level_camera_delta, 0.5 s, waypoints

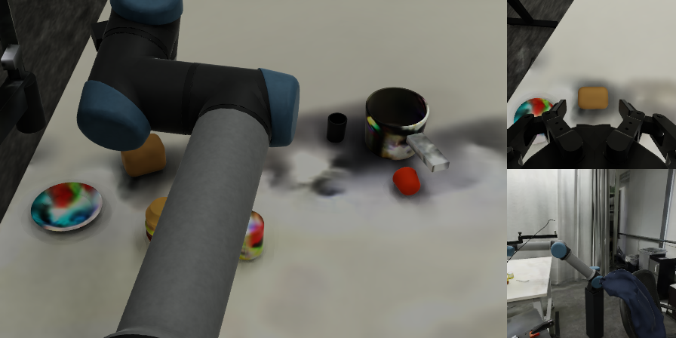R -153 675 824, -14 93 34, 92 1 38, 82. Camera 1561, 0 67 74, 100 0 0

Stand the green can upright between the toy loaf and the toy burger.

R501492500501500500501
